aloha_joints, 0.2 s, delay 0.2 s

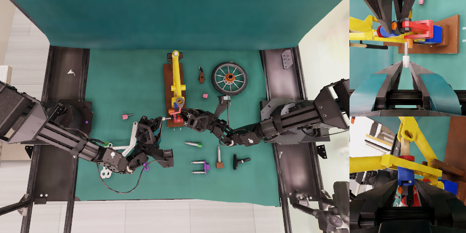R joints 16 11 39 69 -51 24, 20 -6 150, 53 79 -30, 24 -48 -85, 27. L joints -30 13 27 69 72 -54, -19 66 146, 77 -45 -46, -53 -4 -85, 10. Camera -150 25 793, 22 -2 -97, 0 -100 2
[-0.529, 0.233, 0.466, 1.200, 1.265, -0.942, 0.16, 0.271, 0.185, 0.686, 1.213, -0.899, 0.415, 0.44]

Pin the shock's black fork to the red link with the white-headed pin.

[-0.508, 0.267, 0.418, 1.208, 1.255, -0.916, 0.00, 0.271, 0.185, 0.686, 1.213, -0.899, 0.415, 0.00]
